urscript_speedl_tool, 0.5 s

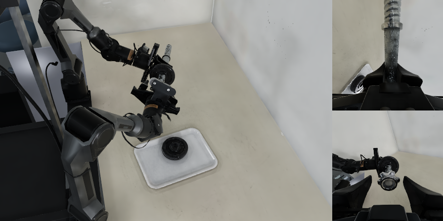R -27 766 820, 10 23 97, 89 42 -19, 83. L 4 804 969, 94 32 -13, 34 -93 16, 22. Camera 994, 0 73 69, 100 0 0

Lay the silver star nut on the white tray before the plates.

speedl(in_tool([0.001, 0.002, 0.000, -0.01, 0.02, 1.40]), a=5) # right
rq_move(172) # right
speedl(in_tool([0.000, 0.000, 0.000, 0.00, 0.00, 0.00]), a=5) # left
rq_move(255) # left
